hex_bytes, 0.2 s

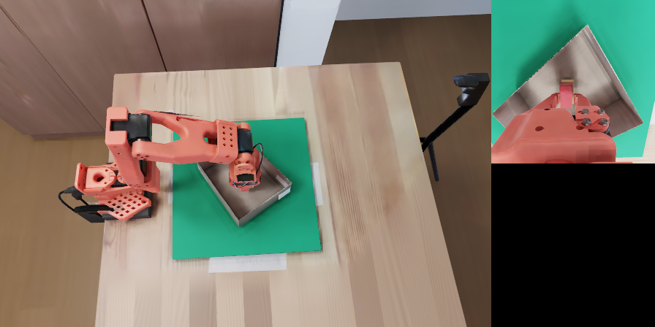R -2 627 195, 0 100 -1, 4 -1 -100, 14. Camera 664, 0 94 35, 100 0 0

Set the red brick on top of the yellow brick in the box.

7F28078047FF7E4800C88
